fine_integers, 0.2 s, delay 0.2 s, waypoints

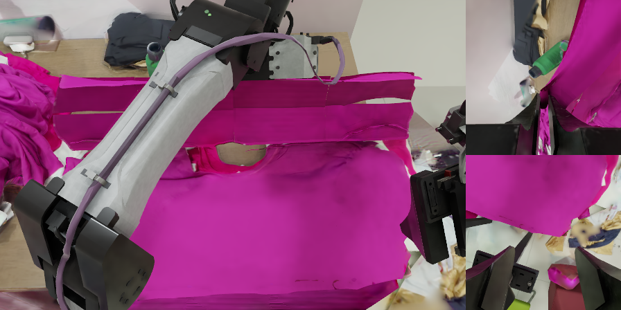R 183 -262 268, 63 22 -75, 33 -94 0, 70. L 466 0 275, 69 -4 -73, -73 0 -69, 9. Camera 1 -10 726, 52 -1 -85, -3 -100 -1
18309,-26222,26841,-27893,-4780,-10578,6999,46642,-26,27466,-17704,18073,-7481,896

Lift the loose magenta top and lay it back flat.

18356,-26199,26932,-27931,-4717,-10570,6980,47366,662,28955,-17403,17491,-7439,0
